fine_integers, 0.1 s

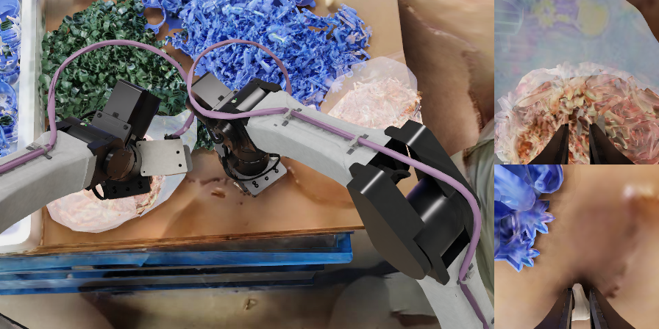R 295 1 13, 0 0 -100, -79 -62 1, 12. L 308 189 34, 29 2 -96, -94 -18 -29, 14. Camera -3 1 854, 36 0 -93, 1 -100 0
29453,64,1321,28206,-13730,-52,1176,30771,18862,3373,-22472,18675,-3213,1391

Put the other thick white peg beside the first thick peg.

29178,-1052,5920,28444,-13025,-170,8,30771,18862,3373,-22477,18682,-3184,1324
